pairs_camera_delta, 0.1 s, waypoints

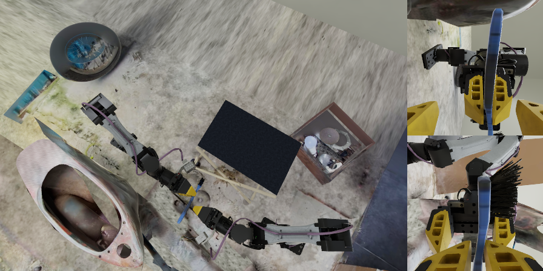R -39 214 992, 86 48 -18, 0 -35 -94, 11. L -23 273 982, -87 -44 23, -7 -35 -93, 66. Camera 1259, 0 -35 -93

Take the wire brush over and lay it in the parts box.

R: position x=+0 y=-1 z=+0 rotation rx=+0.3 ry=-0.3 rz=+0.1 grip=-11 | L: position x=+2 y=-6 z=-6 rotation rx=-0.2 ry=-2.2 rz=+1.8 grip=-1
